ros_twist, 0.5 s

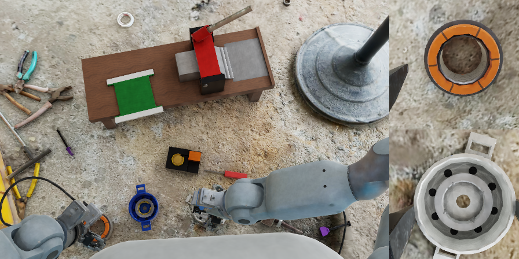R 216 -36 19, 5 26 -96, 97 -25 -2, 86. L 177 290 70, 13 -13 -98, -70 -71 0, 101. Camera 104 7 1197, 29 -2 -96, -5 -100 0

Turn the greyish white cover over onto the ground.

right_twist: {linear: {x: -0.001, y: 0.001, z: 0.003}, angular: {x: -0.01, y: 0.00, z: 0.00}}
right_gripper: {position: 0.101}
left_twist: {linear: {x: -0.001, y: 0.002, z: -0.001}, angular: {x: 0.01, y: 0.00, z: 0.00}}
left_gripper: {position: 0.101}
